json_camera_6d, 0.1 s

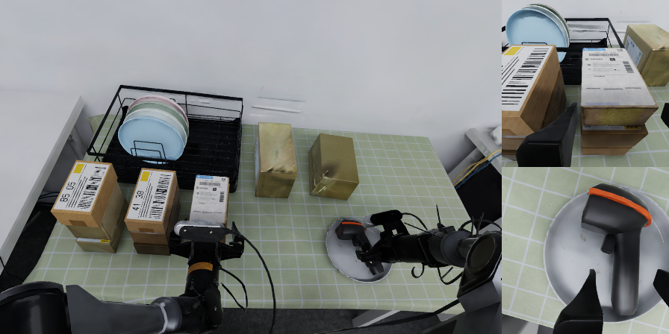R 313 217 773, -21 31 93, 95 -16 27, 69. L -93 133 670, -3 -47 88, 99 10 9, 99. Camera 765, 11 -61 -79
{"right": {"position": [0.313, 0.217, 0.773], "rotation": [-0.237, -0.936, 0.260, 0.948, -0.165, 0.272], "gripper": 0.069}, "left": {"position": [-0.093, 0.133, 0.670], "rotation": [0.125, -0.880, -0.458, 0.992, 0.096, 0.087], "gripper": 0.099}}

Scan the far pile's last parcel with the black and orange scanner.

{"right": {"position": [0.320, 0.197, 0.744], "rotation": [-0.229, -0.937, 0.262, 0.952, -0.160, 0.260], "gripper": 0.070}, "left": {"position": [-0.094, 0.142, 0.636], "rotation": [0.113, -0.882, -0.457, 0.992, 0.079, 0.093], "gripper": 0.100}}
